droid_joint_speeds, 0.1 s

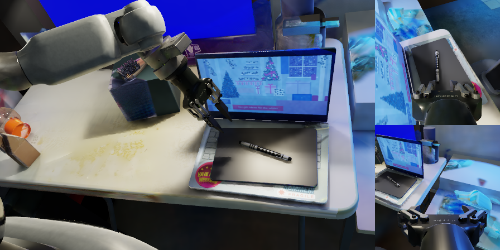R joints -144 48 112 121 53 -32 -49, 294 -473 185, 74 28 -61, 36 -93 1, 102. L joints 154 57 -110 -81 -42 19 67, 475 -29 112, -18 -50 -85, -93 37 -3, 37. Camera -9 -215 690, 60 35 -72, 23 -94 -27

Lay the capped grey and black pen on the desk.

[0.00, 0.00, 0.00, 0.00, 0.00, 0.00, 0.00, 0.00, 0.04, 0.49, 0.29, 0.26, -0.23, -0.12, -0.27, 0.64]
